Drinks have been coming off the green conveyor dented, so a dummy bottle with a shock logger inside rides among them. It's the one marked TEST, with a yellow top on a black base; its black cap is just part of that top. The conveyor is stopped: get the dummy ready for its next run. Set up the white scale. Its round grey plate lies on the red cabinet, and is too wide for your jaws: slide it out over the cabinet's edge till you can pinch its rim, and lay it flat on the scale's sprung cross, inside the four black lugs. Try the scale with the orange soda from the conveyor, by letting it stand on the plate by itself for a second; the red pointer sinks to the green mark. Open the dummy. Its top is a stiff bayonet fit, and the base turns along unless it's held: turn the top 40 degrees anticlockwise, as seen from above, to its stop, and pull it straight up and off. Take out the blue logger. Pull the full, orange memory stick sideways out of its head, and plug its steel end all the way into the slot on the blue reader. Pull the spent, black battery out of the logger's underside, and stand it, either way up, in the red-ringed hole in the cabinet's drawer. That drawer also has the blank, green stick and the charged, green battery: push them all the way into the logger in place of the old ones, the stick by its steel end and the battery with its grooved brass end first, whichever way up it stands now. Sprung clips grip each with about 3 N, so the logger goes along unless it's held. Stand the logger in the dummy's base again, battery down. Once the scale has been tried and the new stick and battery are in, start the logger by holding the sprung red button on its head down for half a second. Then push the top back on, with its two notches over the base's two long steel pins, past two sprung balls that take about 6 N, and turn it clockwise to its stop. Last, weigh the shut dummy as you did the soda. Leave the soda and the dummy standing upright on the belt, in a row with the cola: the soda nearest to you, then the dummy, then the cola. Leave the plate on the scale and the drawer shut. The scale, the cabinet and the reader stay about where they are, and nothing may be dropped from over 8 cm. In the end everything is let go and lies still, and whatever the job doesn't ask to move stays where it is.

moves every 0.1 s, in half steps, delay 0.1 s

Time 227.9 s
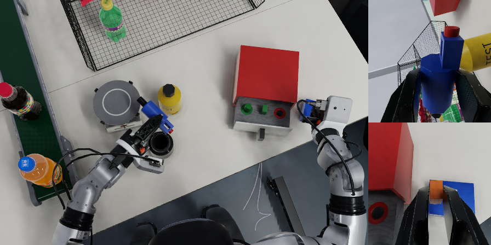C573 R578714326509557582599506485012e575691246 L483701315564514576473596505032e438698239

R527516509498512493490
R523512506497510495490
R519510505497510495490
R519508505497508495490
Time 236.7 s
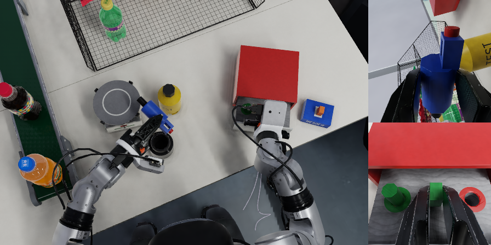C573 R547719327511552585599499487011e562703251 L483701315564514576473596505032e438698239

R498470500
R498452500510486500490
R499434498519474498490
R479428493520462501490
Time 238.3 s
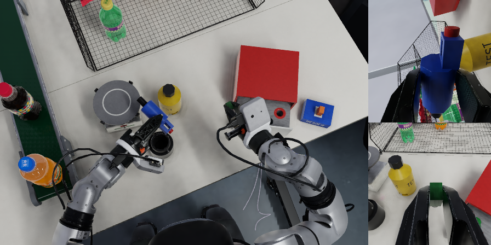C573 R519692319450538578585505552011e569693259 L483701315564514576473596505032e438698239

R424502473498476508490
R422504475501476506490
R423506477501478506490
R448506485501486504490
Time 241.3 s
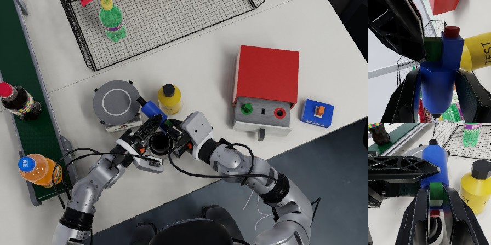C573 R486699311425529559565514575012e555701264 L483701316563514576473596505032e438698239

R498512500 L502496499
R500512498 L505496497
R500512498 L505496497
R503502497 L505494497
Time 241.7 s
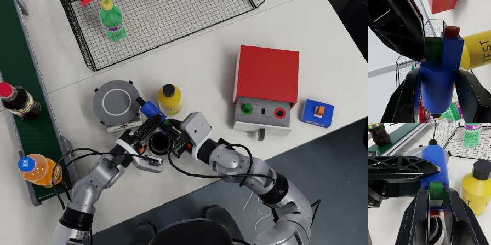C573 R486700311425529559565514575012e555701264 L483702316563515576472596504032e437698239

R505494497 L504494499
R505494497 L504496499
R502496499
hold
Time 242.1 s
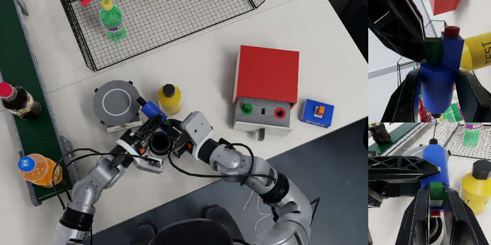C573 R486699311425530559565514575012e555701264 L483701315563514576473596505032e437698239

hold
hold
R500498498498500500514
R500498498498500500514
R500498498500500500512
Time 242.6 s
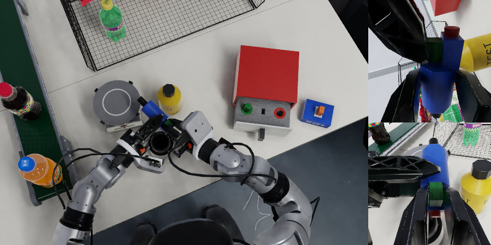C573 R487699311426531559565514575018e555701264 L484700315564513575474596506032e438698239

R498494500 L491508502
R498496500 L491508502
L491506502
L496504501
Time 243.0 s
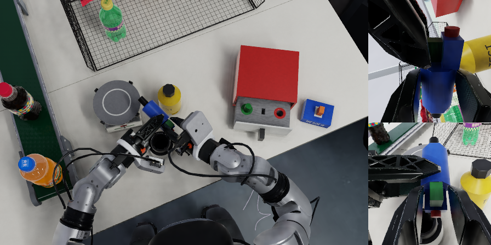C573 R487699311426531559565514574025e555701264 L484700315564513575473596506032e438698239

L496504501
hold
R520484484
R538466470
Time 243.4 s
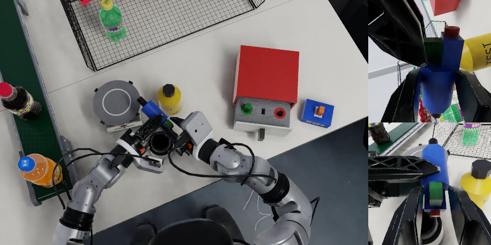C573 R487699311426531559565514575025e556700264 L483701315564514576473596505032e438698239

R551452459
R539442485493484502507 L506498499507504514490
R528438513487468503507 L513498499514508528490
R520444536479462501500 L519500498519512540490
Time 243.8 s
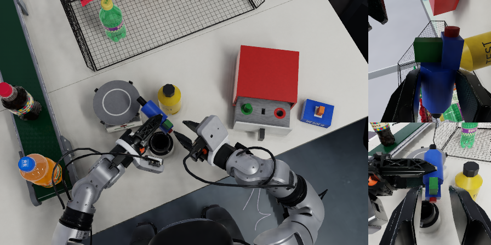C573 R494690307423531556561513578029e561696265 L483701316564515576470595507032e437697239

R522456538473466500500 L521502499519514542490
R517474525479480501500 L513502499511508530490
R517490525474484498500 L513502499511508530490
R515496524470484495500 L515502499513510532490
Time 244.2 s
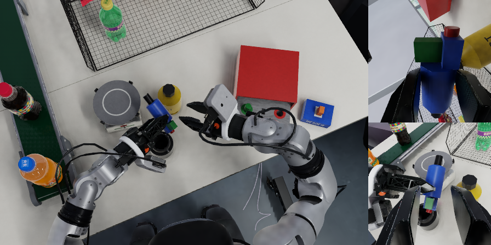C573 R496683312414537536546522586031e564685274 L486701315565521573452586518032e436695242

R517498525477490492500 L512500501512508528490
R519510523476494490500 L510502500510508525490
R516510520476494490500 L510502500511506523490
R515508524476496490500 L510500500512508526490
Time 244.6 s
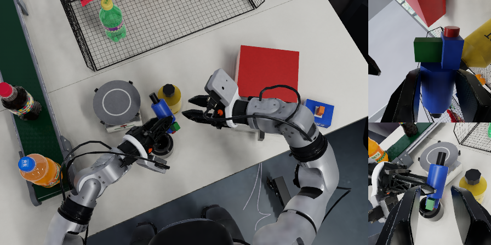C573 R498683315413544523539532586031e562678278 L488701315565526571441577526032e436693244

R514508518481498493500 L508502502510506519490
R512504511488500497500e505474503 L508500502512506526490
R508498508e509480498 L512500503515508532490
R501492504 L516498502519512540490
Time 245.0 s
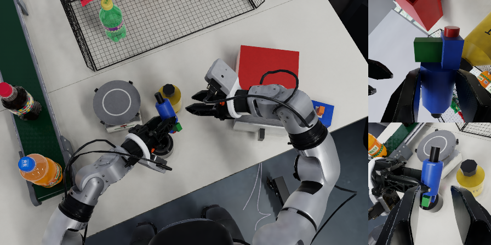C573 R500686318416551517540538584031e561674281 L490701315564530570433566533032e436691246

R496488501 L516500502519512542490
R500484502 L508502502531516549490
R501484502 L501502502542522554490
R501488502 L497502503550526558490
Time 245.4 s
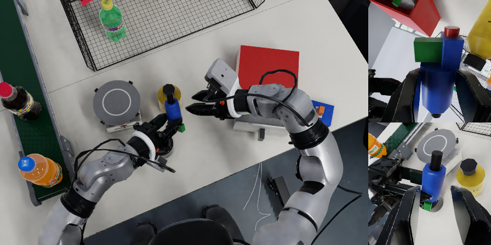C573 R499686318415551516539539583031e562672281 L492700315563536569423542548032e435688250

R501492502 L499500504552528558490
R500494502 L499498504536518540490e488472507
L499496506520508519490e493480504
L501494504509500504490
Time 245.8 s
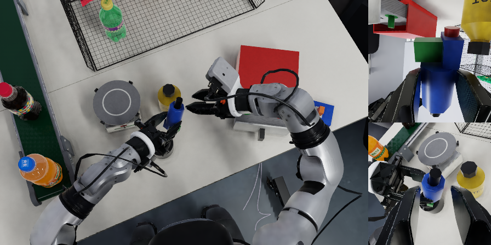C573 R499684318415550516539539583031e562672281 L492701315562538568424507565032e434684250

L501496504
L498492508506498501490
L496492507
L496494507
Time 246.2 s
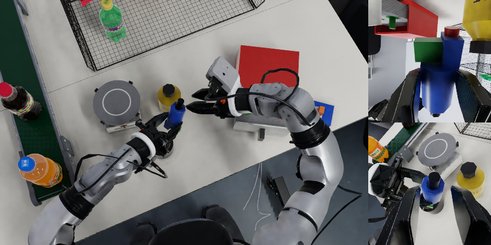C573 R499684318415550517539539583031e562672281 L492701315563537568425506566032e433683250

L497496505
L497496503
hold
hold
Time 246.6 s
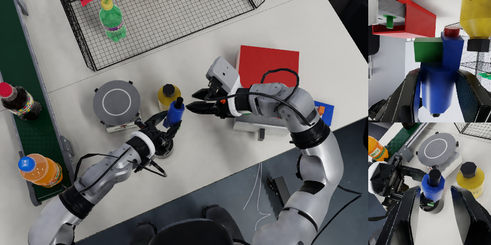C573 R499684318415550517539539583031e562673281 L492701316562537569424505565032e433683251

hold
R476516504503502503500
R451532507504504507500
R452530505504502507500
R471516507505502503500
R486512507
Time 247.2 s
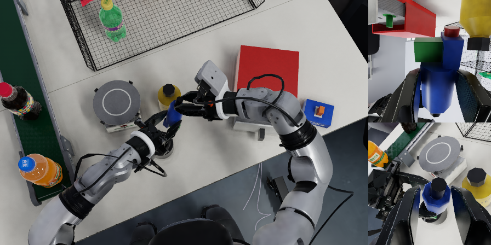C573 R493688319413546518539540583031e559677281 L492700316562537569424504565032e433683251

R491510504502500499468
R495506503500500498468
R498504501500500500482
R498504500500500500485
